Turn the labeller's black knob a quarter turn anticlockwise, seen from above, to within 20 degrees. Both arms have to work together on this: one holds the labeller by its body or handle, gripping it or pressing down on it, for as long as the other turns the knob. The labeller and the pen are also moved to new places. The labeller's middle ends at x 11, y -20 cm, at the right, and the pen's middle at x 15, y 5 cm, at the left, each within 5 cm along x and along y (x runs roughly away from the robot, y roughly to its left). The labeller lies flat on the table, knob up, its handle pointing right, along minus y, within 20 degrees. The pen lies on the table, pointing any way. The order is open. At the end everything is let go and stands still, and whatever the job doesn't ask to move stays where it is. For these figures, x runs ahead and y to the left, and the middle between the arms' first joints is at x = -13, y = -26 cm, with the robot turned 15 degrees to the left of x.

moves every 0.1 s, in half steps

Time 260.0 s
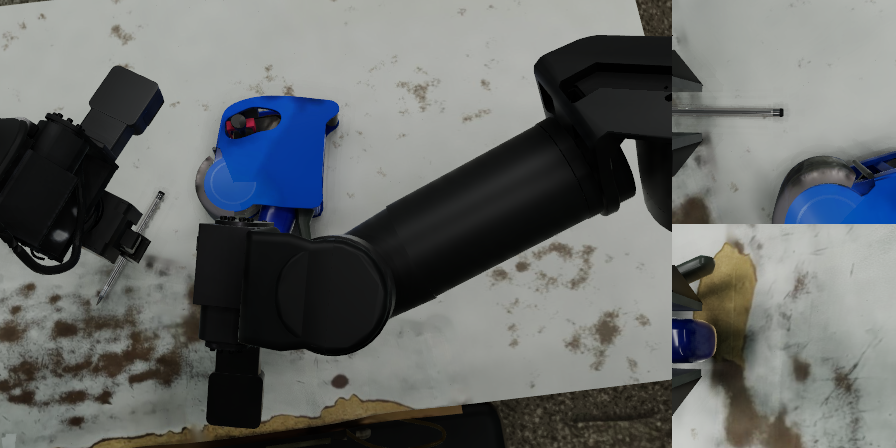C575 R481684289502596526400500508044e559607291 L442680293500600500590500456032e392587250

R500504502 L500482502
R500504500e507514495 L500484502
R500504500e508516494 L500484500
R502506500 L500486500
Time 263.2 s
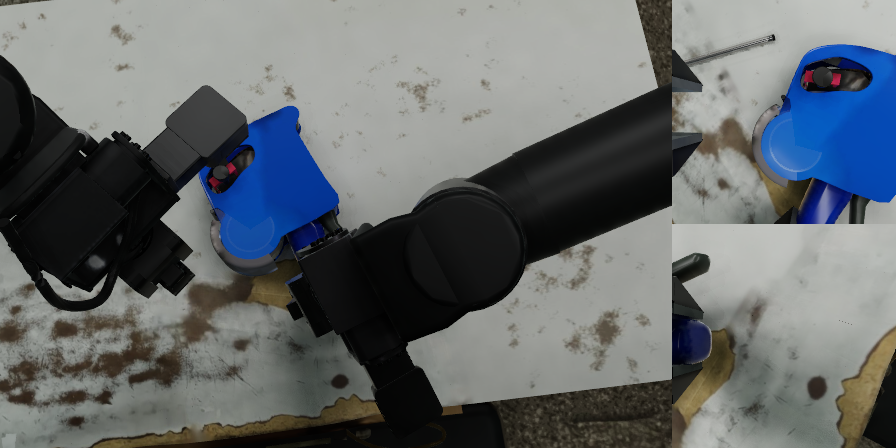C575 R498680283487597521414499448031e581595293 L459663284500600500574500433032e396580256

R539494492502462500490 L542482477500518500500
R539494492502462500490 L544486477500520500500
R537496492502460500490 L545490475500520500500
R536496494502462500490 L544494477500518500500
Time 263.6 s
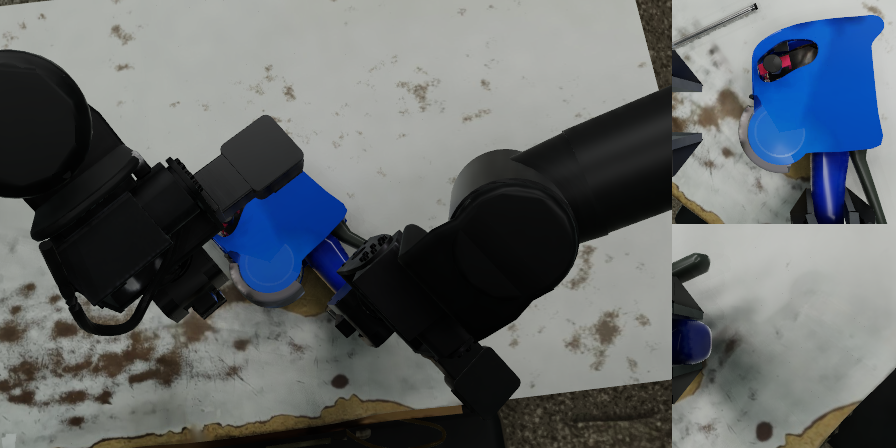C575 R505680280481597516433499426031e587589293 L467661279500600500564500423032e401578261

R537494492502462498490 L547498476500518500500
R537494492502462498490 L547502476502518500500
R537496492502462500490e531484491 L547506474500518500500e531516527
R537496492502462500490e533488489 L545510473498518500500e533518526
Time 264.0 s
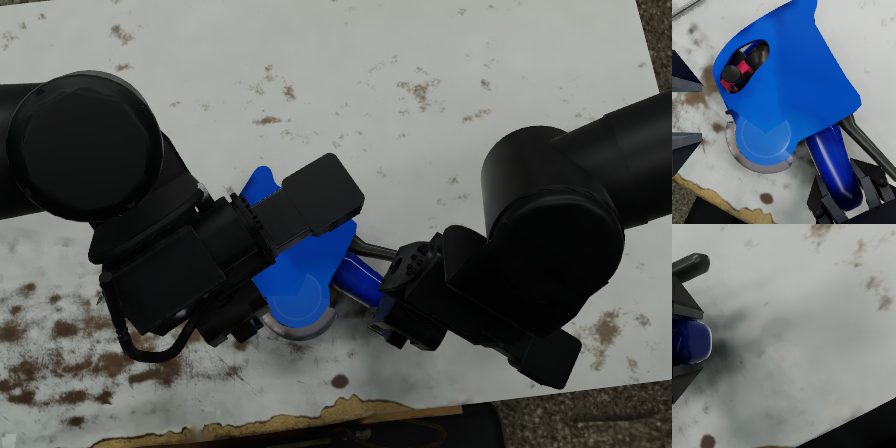C575 R514680278477597511457500410031e592584292 L476661274500600500554500416032e407579266

R535500490500462502490 L543510475498516498500
R531502489500464502490 L535508479500514498500
R522502495502480500490 L523506487500508500500
R513504495502486500490 L516504491500506500500
